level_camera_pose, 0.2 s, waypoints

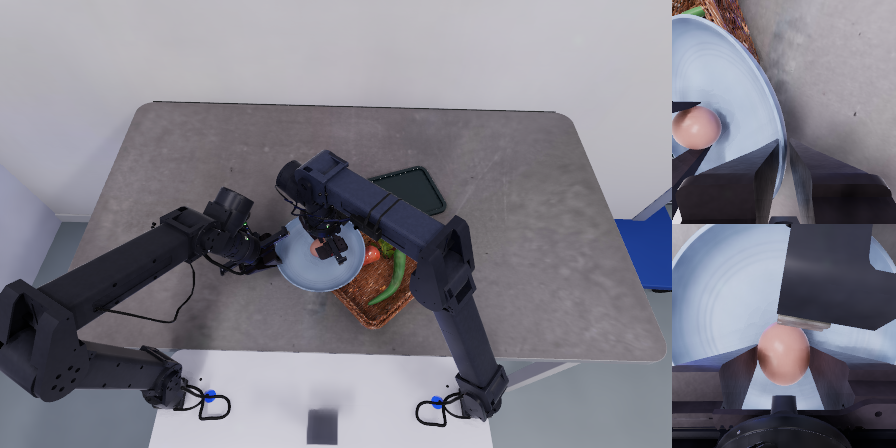R -20 742 400, 1 100 -1, -44 2 90, 43. L -117 744 364, 50 85 15, -82 53 -23, 5. Camera 858, 1 85 53, 100 -1 0
R495685350501600499456502590043 L471686341550585515418553477005

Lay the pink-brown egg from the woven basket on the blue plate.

R495685350501600499456502590060 L471686341550585515418553477000
